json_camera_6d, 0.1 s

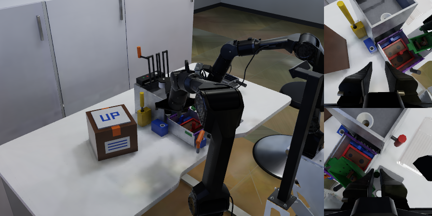R 169 -41 1322, -36 76 55, 25 -49 84, 14. L 41 21 1176, -9 49 86, 98 -11 16, 31. Camera 762, 0 -86 -52
{"right": {"position": [0.169, -0.041, 1.322], "rotation": [-0.900, -0.436, 0.019, 0.253, -0.485, 0.837], "gripper": 0.014}, "left": {"position": [0.041, 0.021, 1.176], "rotation": [-0.172, -0.863, 0.475, 0.981, -0.105, 0.164], "gripper": 0.031}}

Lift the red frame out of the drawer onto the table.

{"right": {"position": [0.192, -0.073, 1.347], "rotation": [-0.835, -0.540, 0.109, 0.392, -0.444, 0.806], "gripper": 0.000}, "left": {"position": [0.076, 0.019, 1.202], "rotation": [-0.075, -0.837, 0.541, 0.996, -0.043, 0.072], "gripper": 0.030}}
